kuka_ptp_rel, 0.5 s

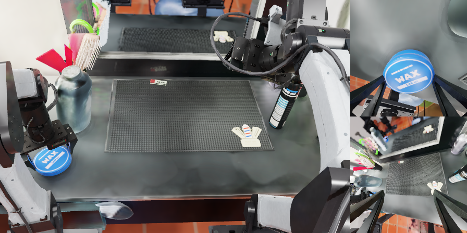R joints -7 61 70 -55 -20 8, 290 -203 280, 69 27 -67, 3 -94 -35, 98. L joints 11 88 49 -54 0 -20, 221 272 29, -5 -1 -100, 52 -85 -1, 92. Camera -253 4 699, 68 -7 -73, -5 -100 5

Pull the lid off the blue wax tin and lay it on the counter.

R: PTP_REL {A1 7.01, A2 -7.15, A3 -28.93, A4 43.63, A5 -27.45, A6 35.74}
L: PTP_REL {A1 0.68, A2 -29.49, A3 -13.25, A4 7.79, A5 22.10, A6 -0.38}
L: GRIP(51.0)
